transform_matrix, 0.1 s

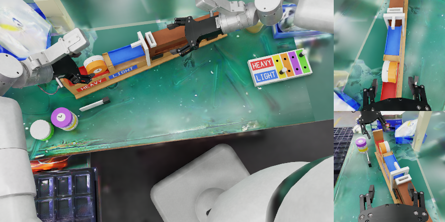R 505 -95 195, 39 82 -42, 90 -43 -1, 70. L 576 160 180, 14 -57 -81, -99 -3 -15, 65. Camera 192 124 948, 19 -12 -97, -53 -85 0
right matrix: 0.190 0.901 0.389 0.505 0.378 -0.433 0.818 -0.095 0.906 -0.009 -0.423 0.195; gripper: 0.070
left matrix: -0.059 -0.988 0.141 0.576 -0.819 -0.033 -0.573 0.160 0.571 -0.150 -0.807 0.180; gripper: 0.065

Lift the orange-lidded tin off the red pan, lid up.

right matrix: 0.189 0.902 0.389 0.504 0.378 -0.432 0.819 -0.095 0.906 -0.008 -0.422 0.195; gripper: 0.071
left matrix: -0.098 -0.989 0.112 0.582 -0.835 0.021 -0.550 0.156 0.541 -0.148 -0.828 0.176; gripper: 0.064
